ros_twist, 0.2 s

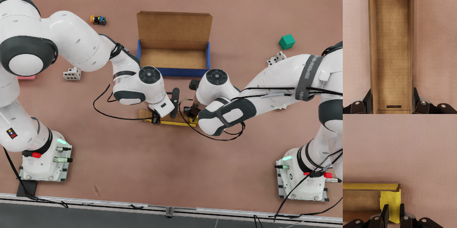R 165 -90 40, -2 8 -100, -2 -100 -8, 20. L 176 75 20, 0 -7 -100, -100 3 0, 56. Camera -302 3 1166, 39 1 -92, 7 -100 2

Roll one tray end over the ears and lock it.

right_twist: {linear: {x: 0.002, y: -0.011, z: -0.023}, angular: {x: -0.14, y: 0.00, z: -0.01}}
right_gripper: {position: 0.020}
left_twist: {linear: {x: 0.000, y: 0.000, z: 0.000}, angular: {x: 0.00, y: 0.00, z: 0.00}}
left_gripper: {position: 0.056}
